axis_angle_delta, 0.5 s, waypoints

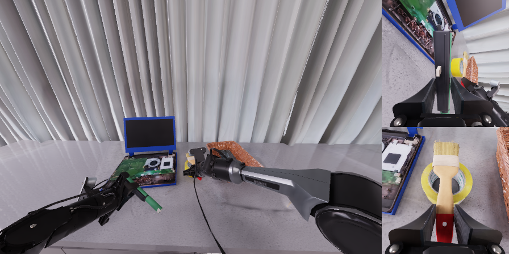R 422 -51 69, 68 15 -72, 23 -97 0, 27. L 281 191 123, 80 -35 -48, 31 -44 84, 23. Camera 1 -14 472, 93 -1 -37, -2 -100 0

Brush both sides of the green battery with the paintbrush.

right position: 0.2 -0.1 -0.6; rotation: -0.56 0.72 -0.42 0.5; gripper: 4.2
left position: 0.0 0.0 0.0; rotation: -0.81 0.30 -0.51 0.1; gripper: 0.0
